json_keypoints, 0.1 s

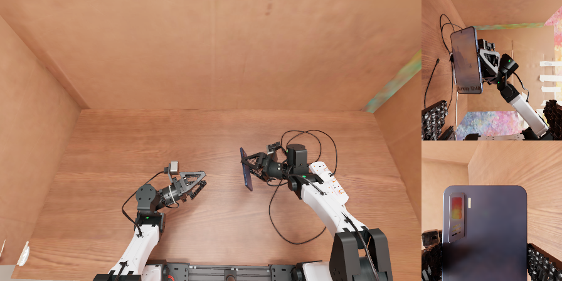R 370 -70 181, 32 86 -40, -6 -40 -92, 76. L 290 97 248, 43 -90 1, -3 0 100, 91. Camera 70 56 934, 47 2 -88, 1 -100 -2
{"right": {"points": [331.4, -173.1, 228.5, 373.3, -50.8, 225.1, 367.4, -89.1, 137.0]}, "left": {"points": [238.3, 205.0, 246.8, 288.7, 96.9, 304.1, 291.7, 96.8, 192.6]}}

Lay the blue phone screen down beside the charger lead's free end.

{"right": {"points": [342.7, -171.8, 217.6, 377.0, -60.9, 176.6, 384.8, -93.6, 132.3]}, "left": {"points": [226.0, 211.6, 236.7, 276.3, 102.2, 292.3, 273.9, 101.9, 179.5]}}
